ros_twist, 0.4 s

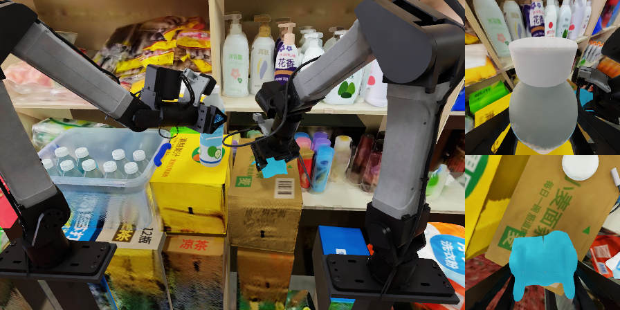R 319 -117 253, 33 15 -93, 43 -90 1, 66. L 349 37 382, 76 -56 -33, -60 -80 0, 61. Camera -319 -54 683, 84 5 -54, 6 -100 0

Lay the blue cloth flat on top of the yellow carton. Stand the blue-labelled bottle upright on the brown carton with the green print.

right_twist: {linear: {x: 0.000, y: 0.000, z: -0.002}, angular: {x: 0.01, y: 0.00, z: 0.00}}
right_gripper: {position: 0.060}
left_twist: {linear: {x: 0.002, y: -0.003, z: 0.038}, angular: {x: -0.05, y: -0.06, z: 0.00}}
left_gripper: {position: 0.021}
